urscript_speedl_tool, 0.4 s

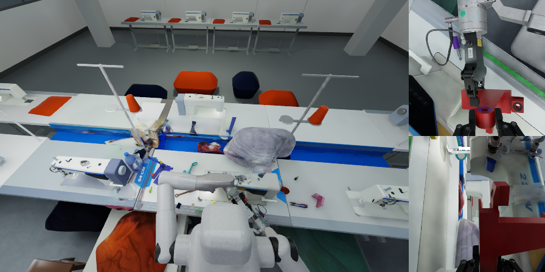R 260 1120 334, -53 -2 85, 0 -100 -2, 19. L 222 1015 301, 42 91 -5, -80 34 -49, 26. Camera 1210, 0 77 64, 100 1 0

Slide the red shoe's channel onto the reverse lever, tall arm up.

speedl(in_tool([0.000, 0.003, 0.001, 0.00, 0.00, 0.00]), a=5) # right
rq_move(229) # right
speedl(in_tool([-0.003, -0.002, 0.000, -0.01, 0.01, -0.01]), a=5) # left
rq_move(97) # left
